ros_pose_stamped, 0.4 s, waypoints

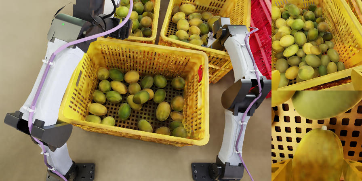R 521 -315 64, 13 7 -99, -25 -96 -10, 59. L 515 108 329, 74 -28 -61, -35 -94 0, 86. Camera 85 36 753, 36 -1 -93, 0 -100 0
right_pose: {position: {x: 0.5209, y: -0.3151, z: 0.0638}, orientation: {x: -0.989, y: 0.130, z: -0.057, w: 0.045}}
right_gripper: {position: 0.0590}
left_pose: {position: {x: 0.5151, y: 0.1076, z: 0.3295}, orientation: {x: 0.883, y: -0.159, z: 0.433, w: 0.080}}
left_gripper: {position: 0.0865}

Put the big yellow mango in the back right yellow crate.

right_pose: {position: {x: 0.5103, y: -0.3140, z: 0.0561}, orientation: {x: -0.989, y: 0.141, z: -0.034, w: 0.040}}
right_gripper: {position: 0.0782}
left_pose: {position: {x: 0.5153, y: 0.1077, z: 0.3300}, orientation: {x: 0.885, y: -0.160, z: 0.431, w: 0.080}}
left_gripper: {position: 0.0871}
